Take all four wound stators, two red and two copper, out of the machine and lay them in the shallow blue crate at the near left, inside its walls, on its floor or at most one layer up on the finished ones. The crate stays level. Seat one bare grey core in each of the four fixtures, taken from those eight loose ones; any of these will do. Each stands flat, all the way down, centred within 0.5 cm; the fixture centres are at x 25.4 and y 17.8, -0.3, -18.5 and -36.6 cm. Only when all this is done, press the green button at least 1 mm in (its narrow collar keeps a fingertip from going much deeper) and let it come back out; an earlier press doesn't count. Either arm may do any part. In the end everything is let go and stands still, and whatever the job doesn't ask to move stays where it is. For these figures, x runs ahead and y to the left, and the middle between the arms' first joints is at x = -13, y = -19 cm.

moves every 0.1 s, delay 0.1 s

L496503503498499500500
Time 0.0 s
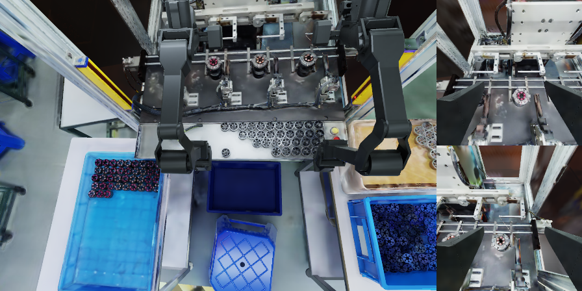C572 R575651382500565576600500500086 L466651385500564577600500499087

L487512509493496500500
L473524516487492500500
L461537520481489500500
L451545520478487499500
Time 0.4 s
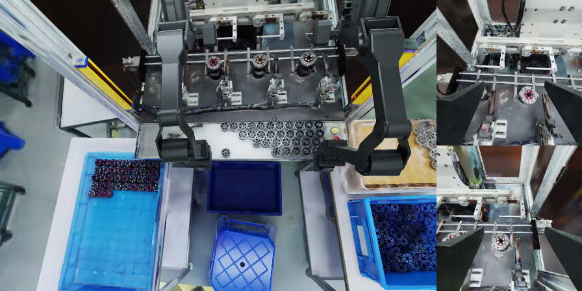C572 R575651382500565576600500500086 L456660390493576565600501509087

L446550516477486497500
L446550510478486496500
L451547504480487495500
L462538500484490495500
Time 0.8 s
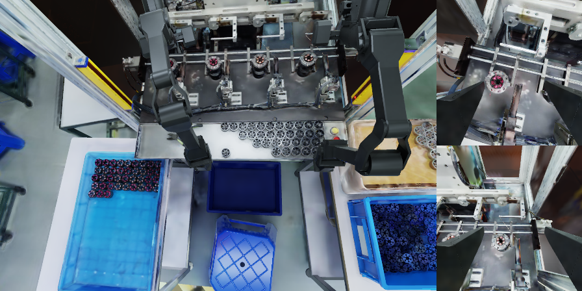C572 R575651382500565576600500500086 L435679394488592537596501528087

L476524498490494497500
L491509499496498499500
L498501500
hold
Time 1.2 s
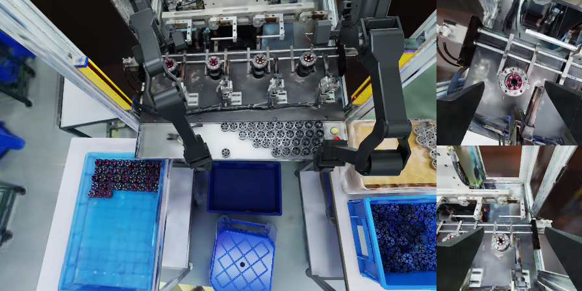C572 R575651382500565576600500500086 L429685393489596528595501532087

hold
hold
L499506500501500500460
L499511500501500500460
L499516500500499500471
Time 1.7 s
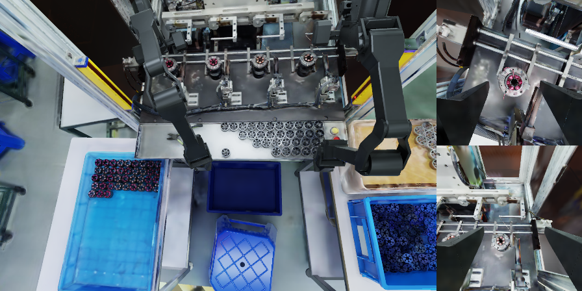C572 R575651382500565576600500500086 L429688393489595528595501532051

L499515500500499500493
L500515500500500500510
L500513500
L499511500
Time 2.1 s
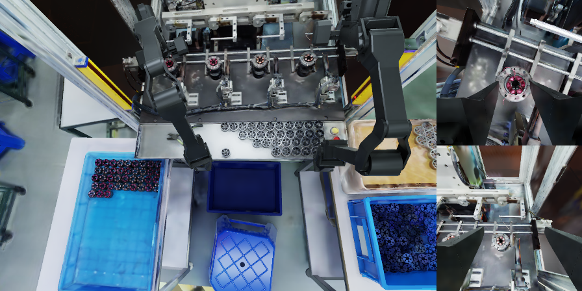C572 R575651382500565576600500500086 L429693393489595528595501533044

L499511500
L500509499
L500506499
L500504499500500500460
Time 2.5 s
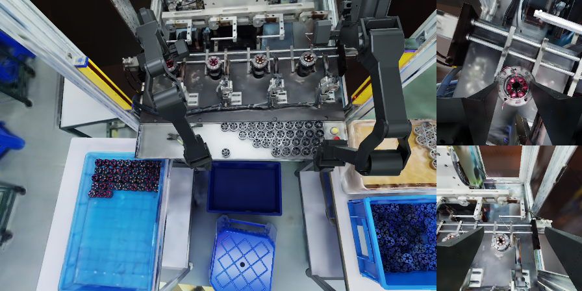C572 R575651382500565576600500500086 L429696393489595529595501533044

L500503499499500499460
L499501499499499500470
L500502499499500500473
L501502499499500500473
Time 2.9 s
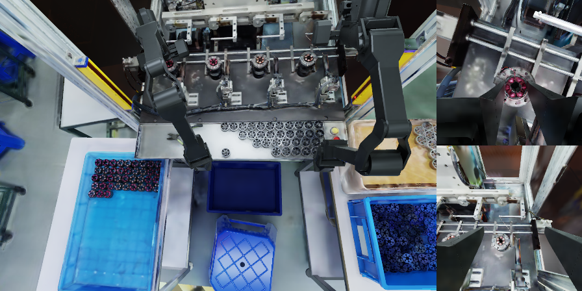C572 R575651382500565576600500500086 L429696393489595529595501532027

L500502499499500500473
L500497499
L501493499
L500488500
L500485500
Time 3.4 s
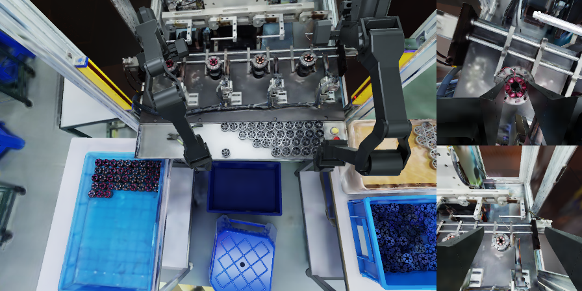C572 R575651382500565576600500500086 L429694393490596528595501532027

L500483500
L500483500
L500488500
L500494500
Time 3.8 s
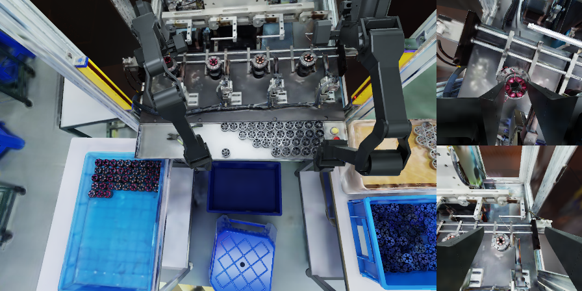C572 R575651382500565576600500500086 L429688393490596527595501532027

L500498500
L500498500
hold
hold
hold
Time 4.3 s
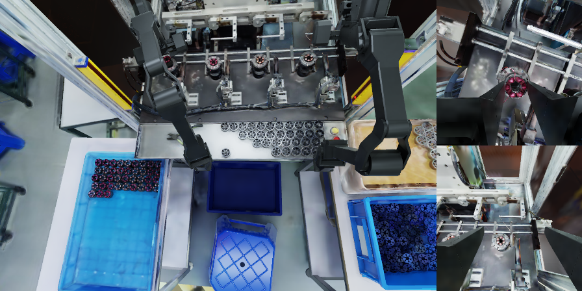C572 R575651382500565576600500500086 L429688393490596528595501532027

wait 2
L498498497
L495493488500497500490
L491487475500495500490
L489482461500493500490
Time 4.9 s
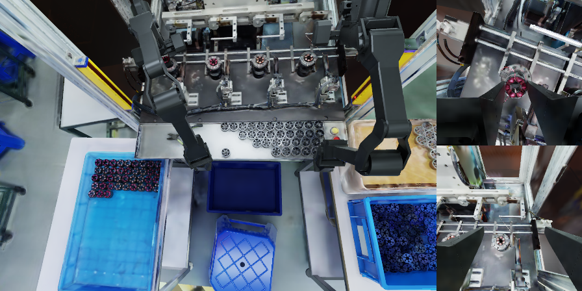C572 R575651382500565576600500500086 L428685388489595528594501535027

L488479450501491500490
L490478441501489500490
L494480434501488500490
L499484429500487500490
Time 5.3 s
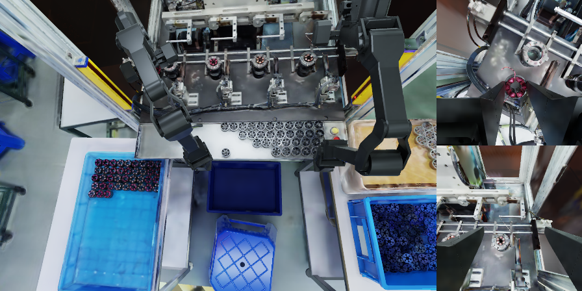C572 R575651382500565576600500500086 L424675366484595527587501548016

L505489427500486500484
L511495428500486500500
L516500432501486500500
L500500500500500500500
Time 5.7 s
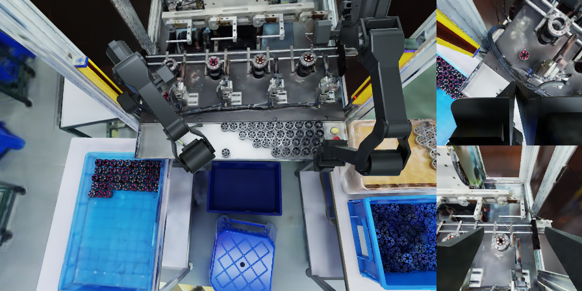C572 R575651382500565576600500500086 L428672337479595525577501564000

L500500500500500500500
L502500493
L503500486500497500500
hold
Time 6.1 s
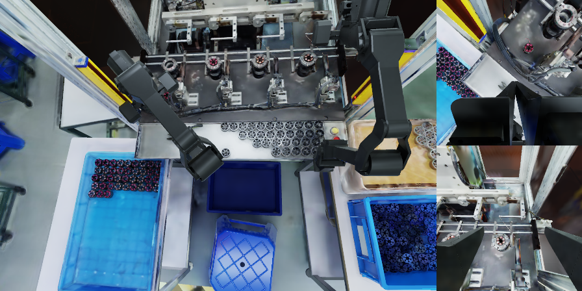C572 R575651382500565576600500500086 L428671337478594525576500565000

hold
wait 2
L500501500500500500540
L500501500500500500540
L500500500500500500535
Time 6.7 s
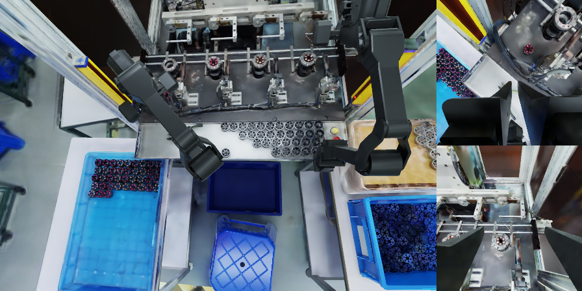C572 R575651382500565576600500500086 L428672337478594525576500565030

L500500500500500500514
hold
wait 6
L499498504500498499500
L495493517500494496500
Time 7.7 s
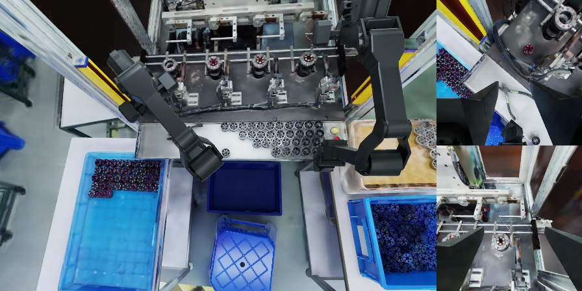C572 R575651382500565576600500500086 L428672338479595525576500565045

L492489532501490493500
L491490540501487492500
L493493539501488492500
L495496528500491495500
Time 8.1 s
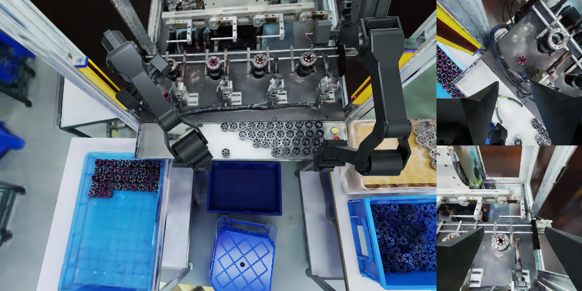C572 R575651382500565576600500500086 L425668352484596522564493576045

L498499513500496498500
L500500503
hold
hold
